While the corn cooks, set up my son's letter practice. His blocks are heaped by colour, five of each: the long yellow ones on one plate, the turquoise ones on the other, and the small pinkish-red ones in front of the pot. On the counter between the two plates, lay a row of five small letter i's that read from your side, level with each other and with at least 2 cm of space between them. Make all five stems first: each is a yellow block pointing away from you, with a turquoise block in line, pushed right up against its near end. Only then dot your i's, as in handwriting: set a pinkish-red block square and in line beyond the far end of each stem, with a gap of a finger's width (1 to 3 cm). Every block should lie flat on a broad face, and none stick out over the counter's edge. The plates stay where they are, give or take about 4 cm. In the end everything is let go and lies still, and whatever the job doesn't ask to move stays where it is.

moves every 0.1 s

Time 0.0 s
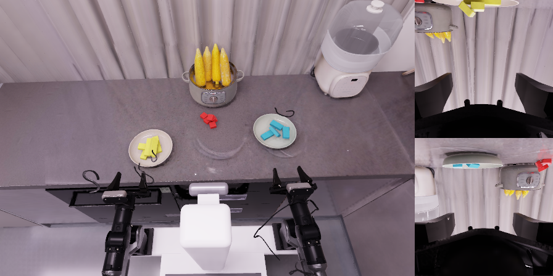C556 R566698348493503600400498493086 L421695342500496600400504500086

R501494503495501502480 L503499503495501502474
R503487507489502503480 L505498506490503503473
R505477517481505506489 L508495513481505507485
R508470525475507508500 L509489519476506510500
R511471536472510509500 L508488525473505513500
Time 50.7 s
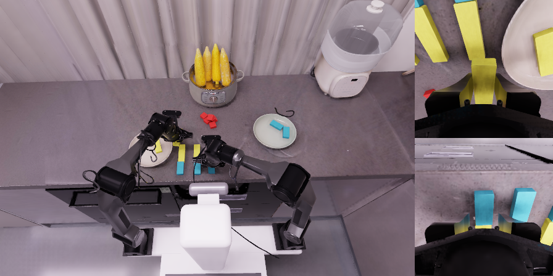C556 R496720365493596528400494497042 L458711390507594532401503512028

R538463534502504500500 L499497501
R548475543501505499500 L499497501
R556486546501506498500 L499497501
R558490545500506498500 L499497501
R560491542500505498500 L499497501
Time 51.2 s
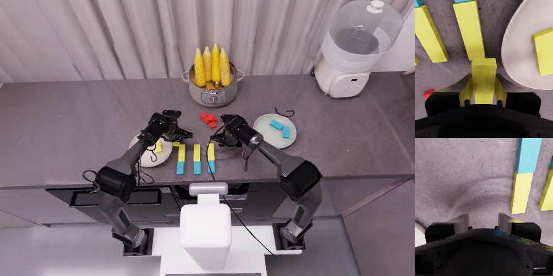C556 R516710384496595532400495504042 L458711390507594532401503512028

R562491539501505498500 L499497501
R564492534501505498500 L500498501
R565493531500505498500
R567492527501505499500
R568492524501505499500
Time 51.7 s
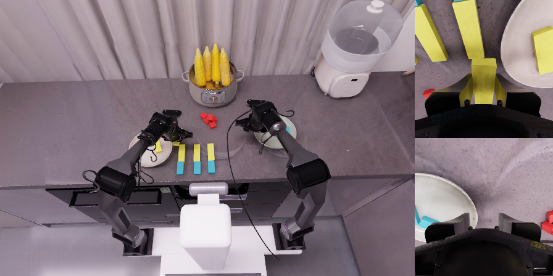C556 R544706398502594535401498511042 L458711390506594533401502512028

R569493520501505499500
R570492517501505499500
R570493512501505498500
R570494508501505498500
R559496505500504499500
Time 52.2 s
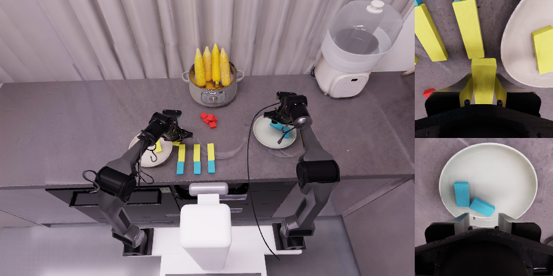C556 R573702404509592537402502518042 L458710390506594533401502512028

R548497503500503500500
R526500502
R510502502
R500503503
R498503504
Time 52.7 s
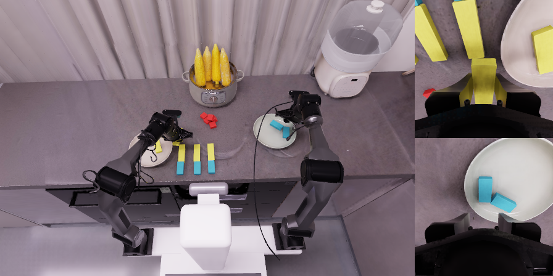C556 R583701404510592537402504519042 L458710390506594533401502512028

R498502504
R498502503
R498502503
R498503503
R498503503
R498502503
R498502503
R498502503
R498503503
R498502503
R499502503
R500502503
R500502502
R500501502
R500501502
R500501502
R500501502
R500501502
R500501502
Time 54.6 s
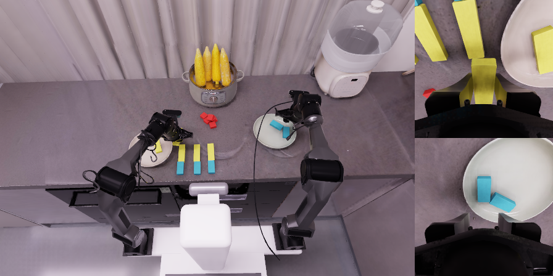C556 R583702405509592537402502519042 L458710390506594533401502512028

hold
hold
hold
hold
R499512500497501500500 L512501500500499499490
R499523500494501500500 L525501500500498499490
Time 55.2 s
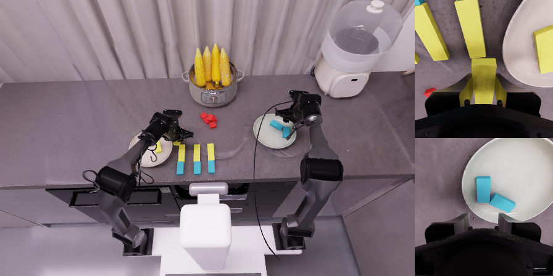C556 R583703405509593536402502519042 L460710391506594533401502511028

R499541499488501500500 L546503497500496498490
R498555497484501500500 L559504494500495497490
R498555495485501500500 L567505489500494497490
R498548493488501499500 L568505485500494496490
R499534494493500499500 L566505480501494496490
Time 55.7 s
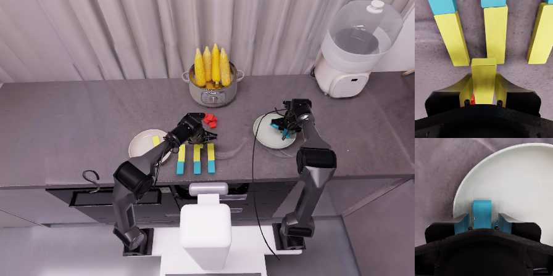C556 R582723404508598519402504520042 L486713387508594534400506506028

R500523497 L564505477501493496490
R500512498499500499460 L562507474502493496490
R500505498500500499460 L560508472502493497490
R500502497500500499473 L540516480502495499490
R500502496500500499473 L520524490501497502490
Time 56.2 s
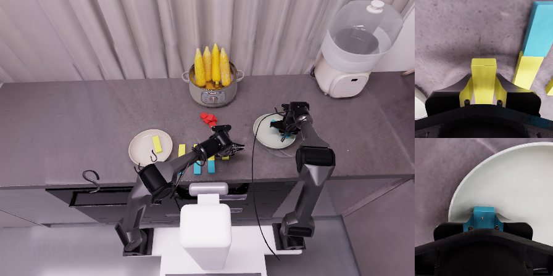C556 R582726404508598518402504520028 L511719376509593535400510499028

R500487497501500499473 L504522499
R500473497 L498517505
R483459496506499499490 L496508504502500500515
R467450495510498500490 L495501504502500500515
R445462488508497501490 L495497504502500500513
